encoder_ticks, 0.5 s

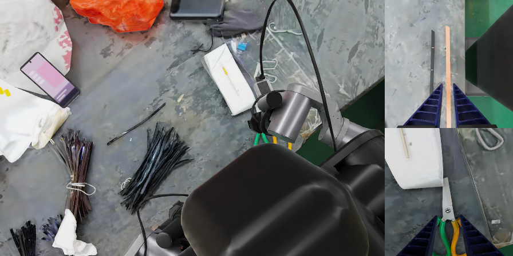R joints 12 -35 18 -124 -20 84 -44, 190 -279 33, 17 -5 -98, -32 -95 0, 42. L joints -7 42 -64 -124 22 59 110, 98 30 28, 1 -46 -89, -100 -1 0, 20. Camera 145 20 1173, 14 -10 -99, -60 -80 0
2180,1649,2251,638,1825,3009,1550,42,1965,2529,1317,642,2296,2722,3296,20

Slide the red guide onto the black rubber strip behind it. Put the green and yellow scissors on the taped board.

2180,1649,2251,638,1825,3009,1550,43,1964,2522,1313,668,2296,2704,3304,21
